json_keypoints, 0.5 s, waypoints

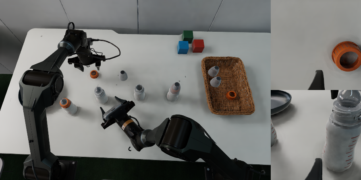R 280 143 64, 71 64 -29, 66 -75 -1, 73. L 463 254 67, 1 0 -100, 12 -99 1, 68. Camera -4 1 858, 41 4 -91, 4 -100 -2
{"right": {"points": [194.9, 66.1, 98.7, 249.7, 177.4, 64.4, 311.3, 108.0, 63.4]}, "left": {"points": [461.7, 254.8, 187.3, 468.0, 210.4, 67.5, 457.7, 298.2, 67.1]}}

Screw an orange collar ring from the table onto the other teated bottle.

{"right": {"points": [196.3, 65.2, 98.5, 251.4, 177.0, 65.8, 313.5, 107.0, 65.2]}, "left": {"points": [461.3, 251.0, 186.8, 466.7, 207.2, 66.5, 457.4, 296.3, 67.0]}}
